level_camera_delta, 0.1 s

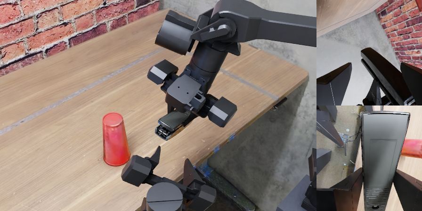R 46 504 554, -30 95 0, -79 -25 55, 33. L 31 566 496, 12 1 99, -88 -46 11, 65. Camera 724, 0 65 76, 100 0 0

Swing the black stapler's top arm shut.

R499504503514462501467 L493494499500509496501
